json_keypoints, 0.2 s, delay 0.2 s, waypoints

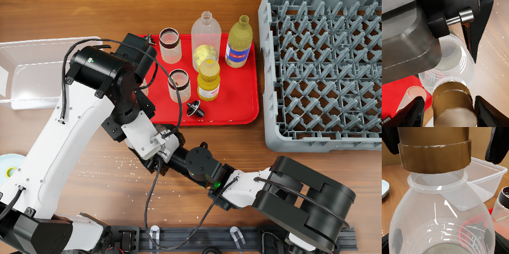R 234 134 146, 52 85 -12, 85 -52 1, 70. L 238 142 223, -2 1 -100, -65 76 2, 45. Camera 18 5 889, 31 1 -95, -1 -100 -2
{"right": {"points": [172.2, 32.6, 159.9, 196.0, 157.7, 145.5, 273.0, 110.7, 146.7]}, "left": {"points": [240.3, 140.9, 343.4, 217.2, 166.4, 223.9, 259.4, 116.7, 222.9]}}

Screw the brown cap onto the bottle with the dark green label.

{"right": {"points": [173.4, 32.3, 160.4, 214.4, 146.6, 144.5, 256.4, 121.0, 144.9]}, "left": {"points": [239.4, 141.4, 344.3, 212.7, 171.9, 224.4, 265.9, 111.6, 224.2]}}
